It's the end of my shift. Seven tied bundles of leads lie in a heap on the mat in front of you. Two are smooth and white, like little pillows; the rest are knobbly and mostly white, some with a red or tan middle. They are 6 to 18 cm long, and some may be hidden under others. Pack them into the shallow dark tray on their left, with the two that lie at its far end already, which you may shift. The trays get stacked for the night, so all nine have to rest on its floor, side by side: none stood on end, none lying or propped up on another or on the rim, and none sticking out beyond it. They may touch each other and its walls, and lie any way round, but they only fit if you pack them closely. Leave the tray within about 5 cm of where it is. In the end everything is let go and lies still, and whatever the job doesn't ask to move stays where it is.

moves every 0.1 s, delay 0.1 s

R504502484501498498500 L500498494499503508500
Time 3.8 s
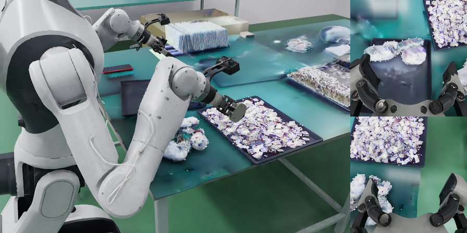C531 R545616454567560543555498416121e470624371 L495612566578559522527500404121e385620565

R508504468503496497500 L500496487498505515500
R513511445504495496500e450493461 L504488482498508521500e527411569
R515515434505494495500e441494466 L502490481500510527500e533385565
R514523426504495496500 L501490485501509530500e541384541
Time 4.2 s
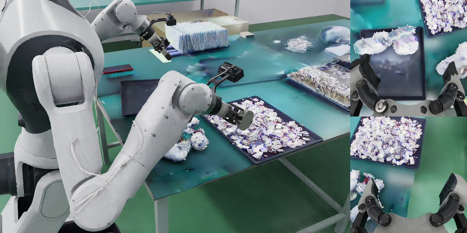C531 R548617441567552553563499422121e457624363 L496612557563577511517499401121e394602578

R512526428505495496500 L501491482499509533500e548385519
R510531430505496496500 L501491480499510537500e555383501
R507534431506496497500 L502490480499510539500e561383482
R504538435506496498500 L509493468501508525500e552411477
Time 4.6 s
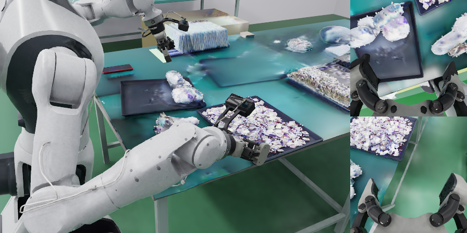C531 R552624418565544562570497429121e440624358 L496612549538592501504500400121e407574587

R503540438506496498500 L517494460503504508500e540443477
R502533452505497498500 L522506452503502491500
R502525463504499499500 L520520443500502484500
R502511482e500487487 L513522452500503487500
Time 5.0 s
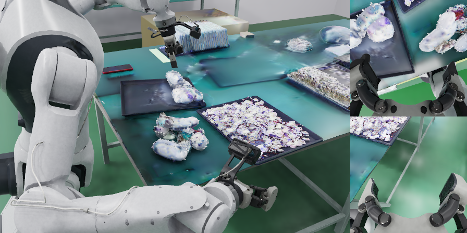C531 R553639394561536571576499435121e436623358 L503613530529596500497500400121e424554579

R502503493e498481481 L509518463500503491500
R498504500 L506509482499501495500
R498503501 L500504492
hold
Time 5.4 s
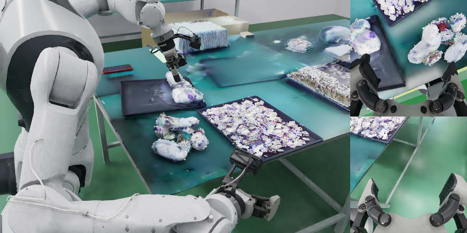C531 R553641391562534571575500434121e436620354 L507618517539592498495501400121e429558577

hold
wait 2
L497508483500504501495
L494515466501508503495
L489524446501513505487
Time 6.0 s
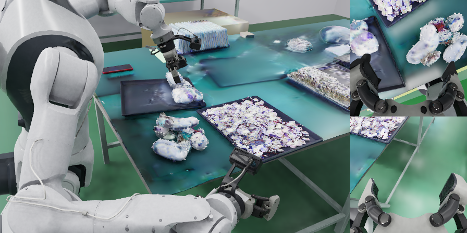C531 R553641391561534571576500435121e436619354 L506620513539592497492500400118e431559575

L488529438501516505490
L487532433501517505485
L487531433502517506490
L487530434502517506486
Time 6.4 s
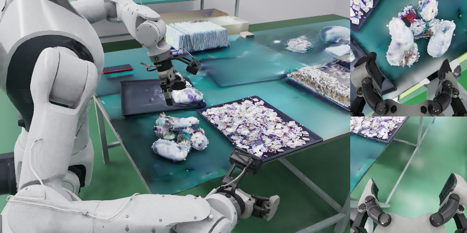C531 R553641391561534571576500435121e436619354 L501631489531595491470500404102e444563563

L488530435502516505490
L490525449502513504490
L492519461502510503494
L497509482501504501500
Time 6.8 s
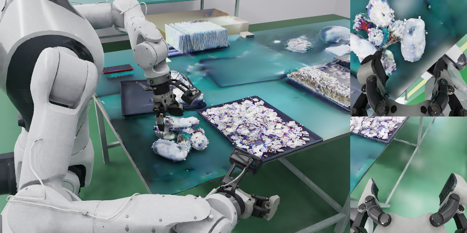C531 R553641391561534571576500435121e436619354 L497641466522597488452500413088e454568547

L498503494e502507494
hold
hold
hold
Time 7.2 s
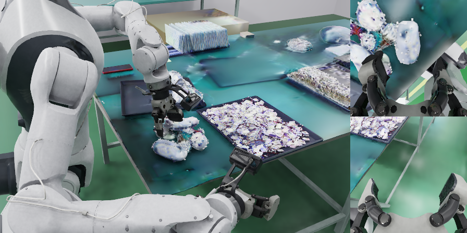C531 R553641391561534571576500435121e436619354 L496643463522597487449500414086e456570543

hold
L500515500502500503500
L499530500503500505500
L497537499503500505500
L498537499502500503500
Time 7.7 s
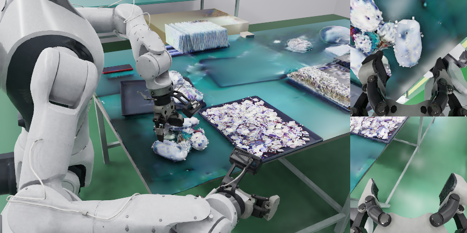C531 R553641391561534571576500435121e436619354 L496650463518598490450500413086e456573541

L498537499
L498538499
L498527499
L498520499
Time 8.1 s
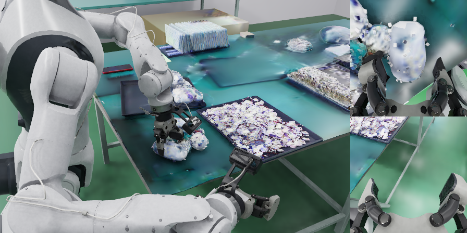C531 R553641391561534571576500435121e436619354 L496663463516598491450501413086e456580538

L500519498
L499516499500501500460
L499514499500501500460e498512497
L498514497500501501460e498512496
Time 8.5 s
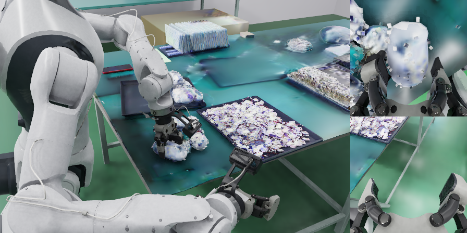C531 R553641391561534571576500435121e436619354 L497666464517598492451501413071e456582538

L498515494500501501460
L500500500500500500460
L500500500500500500460
L501503499500500500460
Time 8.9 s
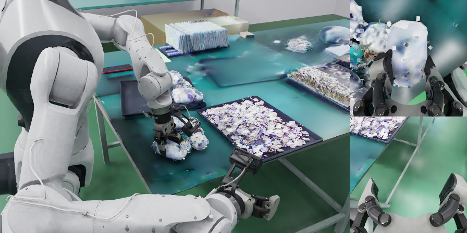C531 R553641391561534571576500435121e436619354 L496665463516598491450500413053e456582539

hold
hold
L500500499500501500520
L500500499500501500520
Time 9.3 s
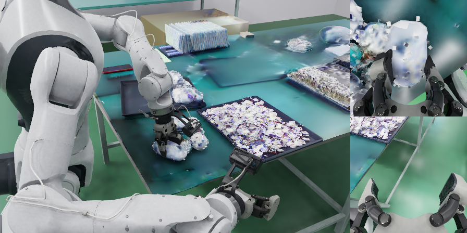C531 R553641391561534571576500435121e436619354 L496666463516598491450500413054e456583539

L500500499500500500517
hold
hold
hold
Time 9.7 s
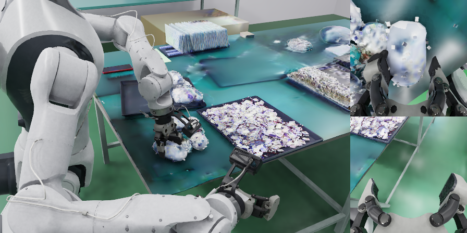C531 R553641391561534571576500435121e436619354 L496666463516598491450500413071e455583539

hold
L494500504501502500506
L488501507501504500506
L487503509502504500507
L490504508502504500500
L495507504
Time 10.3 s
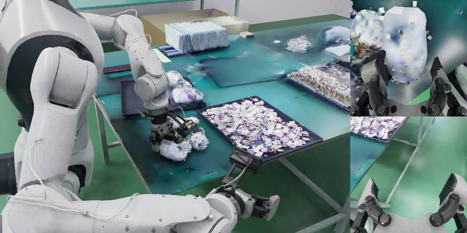C531 R553641391561534571576500435121e436619354 L492667465516598492447501415078e455582541

L499509502
L500506501499500500460
L500502500499500500460
L500500501500500500460
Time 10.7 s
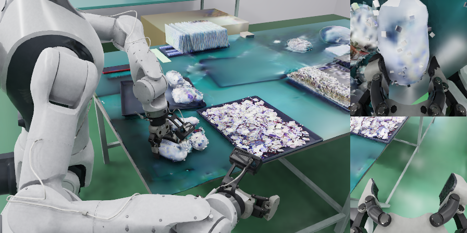C531 R553641391561534571576500435121e436619354 L491669466516598492445502417064e455583541

L500500500500500500460
L500500500500500500460
L500500500500500500460
L500483500
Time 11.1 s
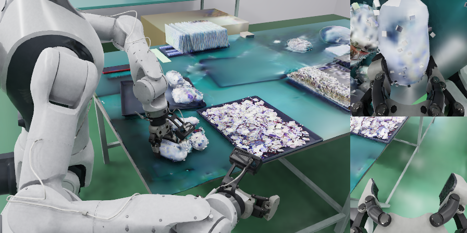C531 R553641391561534571576500435121e436619354 L491669466516598492445502416059e455583541

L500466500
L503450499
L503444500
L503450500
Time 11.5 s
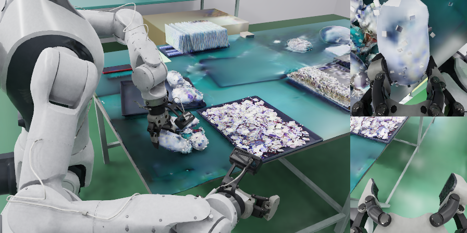C531 R553641391561534571576500435121e436619354 L490658466514599492445501416059e455577543

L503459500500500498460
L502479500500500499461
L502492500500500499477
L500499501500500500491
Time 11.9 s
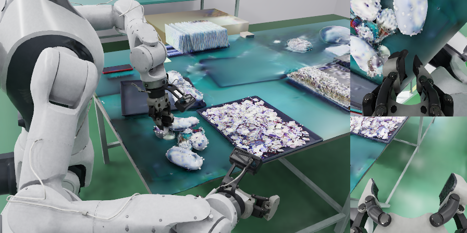C531 R553641391561534571576500435121e436619354 L491643465516598492445502417005e456569544

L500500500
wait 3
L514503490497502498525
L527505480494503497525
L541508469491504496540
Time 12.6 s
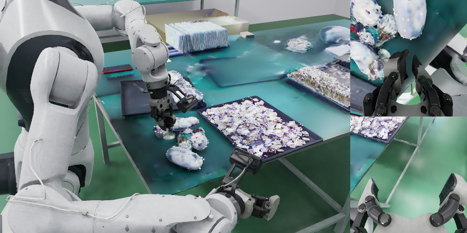C531 R553641391561534571576500435121e436619354 L495643463517598489443501418013e456570542

L549510462489505495540
L541510469491503496540
L530508477494502497537
L515504488497501498523
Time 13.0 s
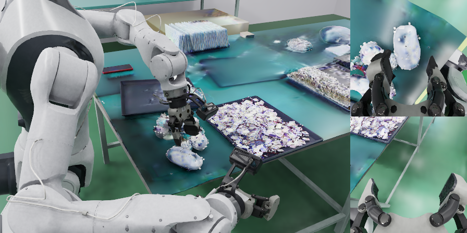C531 R553641391561534571576500435121e436619354 L512646451522594475438494422068e458576534

L505501496499500500510
hold
hold
hold
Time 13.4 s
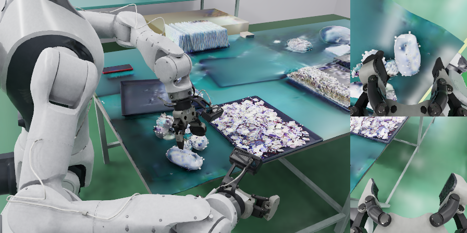C531 R553641391561534571576500435121e436619354 L514647449523594474438494422084e459577532

hold
L499506499503499502500
L499512499507499505500
L498518499511499508500
L500520500513498509500
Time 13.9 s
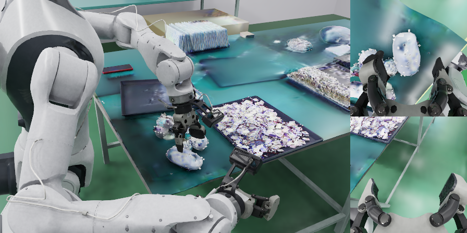C531 R553641391561534571576500435121e436619354 L514649448519596478438495421084e459577528

L501521500510498507500
L501522500507499505500
L500529501504499503500
L500533500
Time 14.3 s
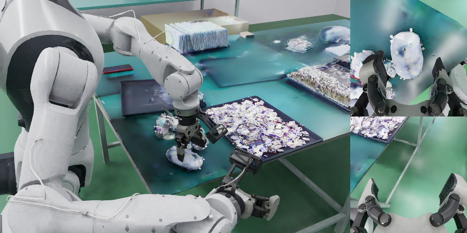C531 R553641391561534571576500435121e436619354 L514659448509599493440500420084e459579513

L500530501
L499523501
L499512500500500500460
L500505500500501500460
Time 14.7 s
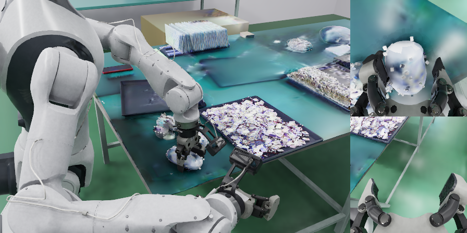C531 R553641391561534571576500435121e436619354 L514669448509599494440500420084e458584509

L501501500500500499460
L500500500500500500460
L500500500500500500460
L501500501500500500460
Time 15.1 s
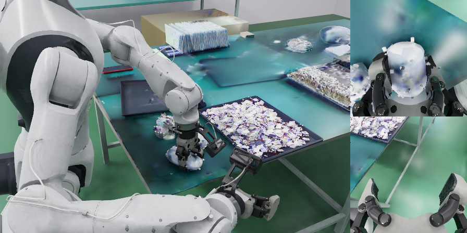C531 R553641391561534571576500435121e436619354 L513670448509599494440500420056e458584509

L500500500500500500460
L500483500
L500466500
L503448500
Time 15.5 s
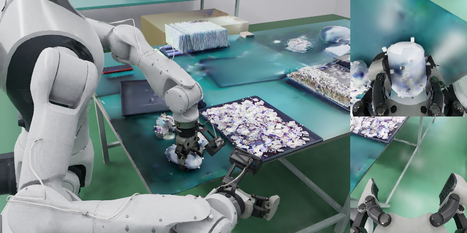C531 R553641391561534571576500435121e436619354 L513666448508599494440500420056e458582510

L503441501
L504448501
L503458501
L502478501
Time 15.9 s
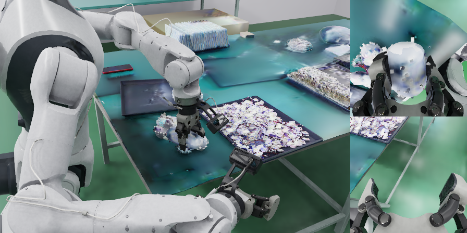C531 R553641391561534571576500435121e436619354 L513646448508599493440500420056e460573514

L502491500
hold
hold
L491499516501502499490
L482499532501504499490
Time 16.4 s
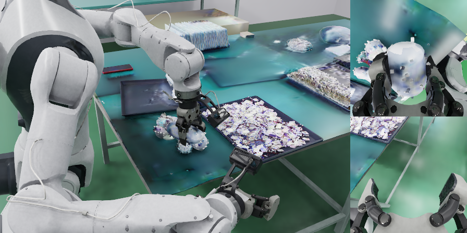C531 R553641391561534571576500435121e436619354 L513642449508599493439500420056e460570517

L474499550500507499490
L468499559500509499490
L465500564501509499490e479483570
L464500562500509499490e472481565
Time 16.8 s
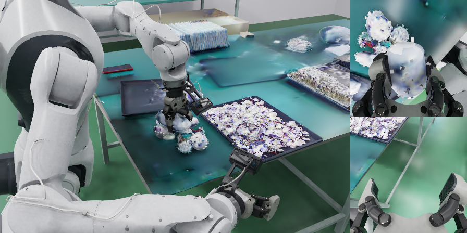C531 R553641391561534571576500435121e436619354 L502642468509599493432501427056e456568540

L464500564501509499490
L465502564501509499490
L465504562500508499490
L464506562500507499490
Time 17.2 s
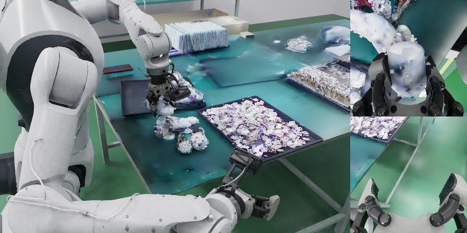C531 R553641391561534571576500435121e436619354 L487643494509599492422502437056e442563564

L463509562500507500490
L464510561500507500490
L465511561500506499490
L464512561500505499490
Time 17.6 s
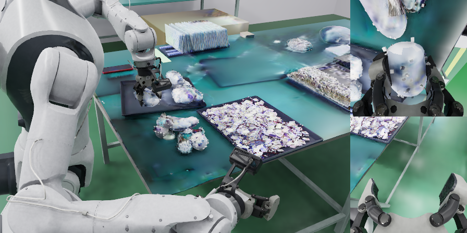C531 R553641391561534571576500435121e436619354 L473647518509599491415503447056e420562582

L465513557500505500490
L468513554500505500490
L479522536e459514505
L488532519e482517501
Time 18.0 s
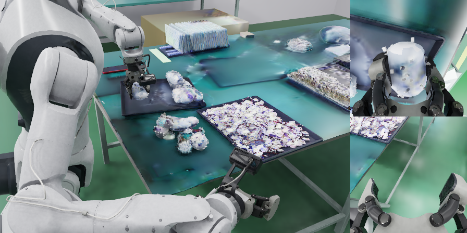C531 R553641391561534571576500435121e436619354 L461652541509599491411504454056e396563589

L493533504
L496528502
L498522500
L498519499
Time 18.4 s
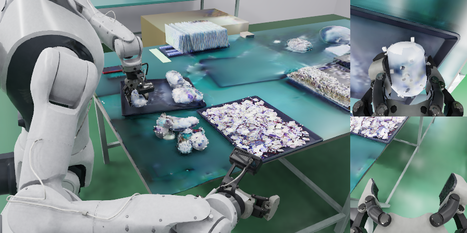C531 R553641391561534571576500435121e436619354 L459664544509599490411504454056e393568589

L499511499500501500514
L499504499500501500514
L500500500500501500512
hold
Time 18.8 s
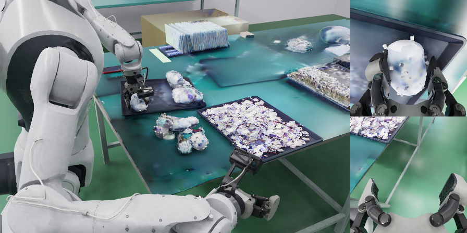C531 R553641391561534571576500435121e436619354 L458667544509599490411504454067e394570589

hold
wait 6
L500486499
L500472500
L505461496500499499500
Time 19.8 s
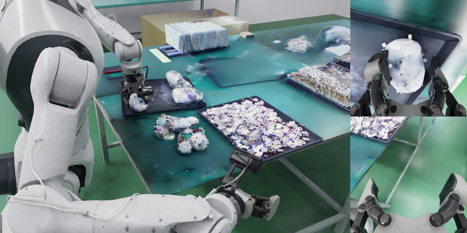C531 R553641391561534571576500435121e436619354 L458664543508599490411503455069e394569589

L508458491500498498500
L519464475498496495500
L527472462497493493500
L531477450497494494500
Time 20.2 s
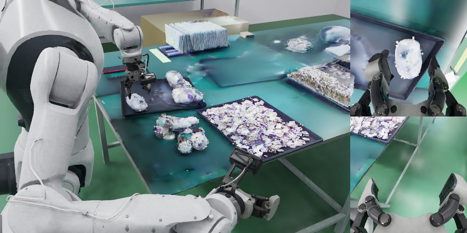C531 R553641391561534571576500435121e436619354 L463650537513599489414505450069e395565589

L532479447497495494500e546506492
L533481446497494493500e548510488
L532484445496492493500
L531486445496493493500
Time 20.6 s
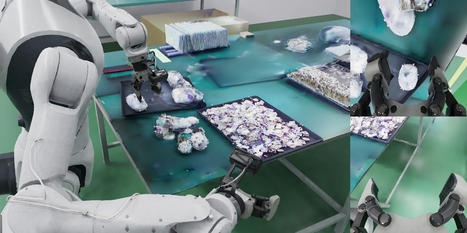C531 R553641391561534571576500435121e436619354 L477642516524596486421511440069e413566585

L531487446497493493500
L524491457498495495500
L516494468498497496500
L508498486
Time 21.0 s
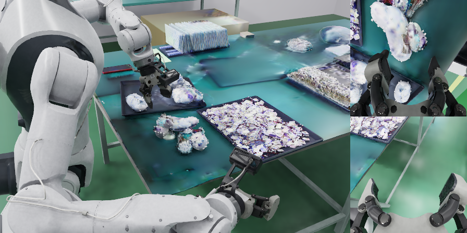C531 R553641391561534571576500435121e436619354 L488637497534593485428516432069e430568576

L502499495
hold
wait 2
L500509503502501506500
L501516506504502510500
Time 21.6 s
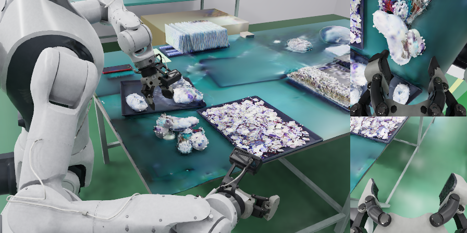C531 R553641391561534571576500435121e436619354 L489637495534593485428515432069e433568574

L503522507505502512500
L502525507505502513500
L502531506503500508500
L502536504501499503500e506509493
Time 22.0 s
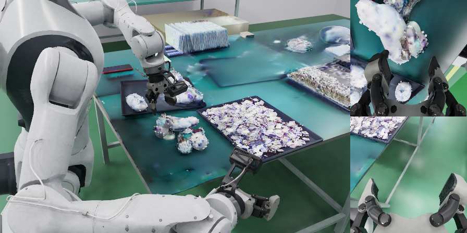C531 R553641391561534571576500435121e436619354 L490645497519598490425508435069e438570570

L499525502e504503496
L499518502
L501517501
L499514501501501500460
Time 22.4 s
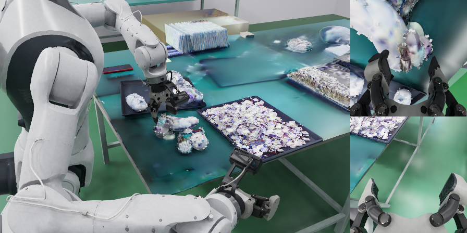C531 R553641391561534571576500435121e436619354 L491655498518598491425507434069e440572568

L498506500501501501460
L499501499500500500460
L499500500500500500460
L499500500500500500462
